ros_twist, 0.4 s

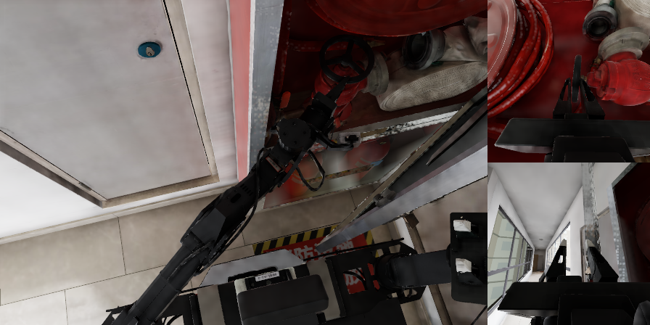R 39 -195 447, 23 57 79, 92 -39 0, 31. L 397 -248 167, 59 -79 17, 10 -14 -99, 14. Camera 51 46 862, 31 -7 -95, -23 -97 0

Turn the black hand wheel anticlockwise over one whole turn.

right_twist: {linear: {x: 0.000, y: 0.000, z: 0.000}, angular: {x: 0.00, y: 0.00, z: 0.00}}
right_gripper: {position: 0.032}
left_twist: {linear: {x: 0.014, y: -0.020, z: 0.001}, angular: {x: 0.01, y: -0.01, z: -0.01}}
left_gripper: {position: 0.000}
